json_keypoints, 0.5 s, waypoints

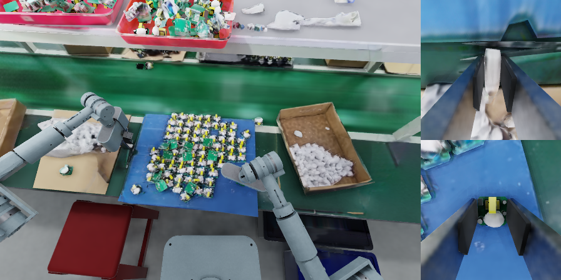R 463 -126 27, 24 -9 -97, -39 -92 -1, 36. L 624 374 18, 0 -1 -100, -99 13 0, 19. Base. Head 0 62. Camera 220 -1 815, 47 0 -88, 0 -100 0
{"right": {"points": [433.3, -114.6, 143.1, 473.4, -99.8, 27.5, 451.7, -151.6, 27.0]}, "left": {"points": [623.9, 375.0, 137.8, 604.7, 376.6, 17.8, 643.1, 371.6, 17.8]}, "base": [0.0, 0.0, 0.000], "head": [0.001, 1.080]}

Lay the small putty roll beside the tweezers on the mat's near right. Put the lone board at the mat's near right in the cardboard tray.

{"right": {"points": [432.1, -116.7, 155.5, 470.1, -106.3, 39.6, 451.3, -150.8, 39.5]}, "left": {"points": [623.3, 370.9, 157.6, 607.6, 372.3, 37.6, 639.3, 368.0, 37.6]}, "base": [-0.1, 0.0, 0.000]}
